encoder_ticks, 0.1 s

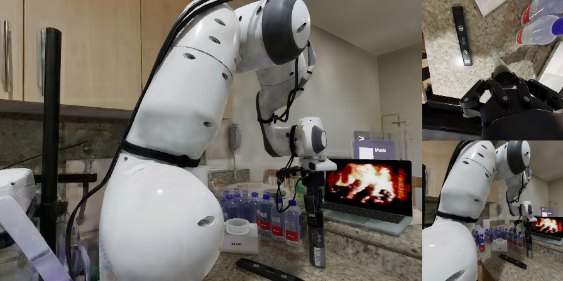R joints -12 20 21 -110 -10 129 95, 613 83 154, 0 0 -100, 98 19 0, 51. Camera -100 -254 406, 62 78 4, 78 -62 -3
1912,2280,2291,792,1929,3521,3129,51

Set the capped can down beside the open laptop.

1909,2280,2292,793,1928,3520,3111,12
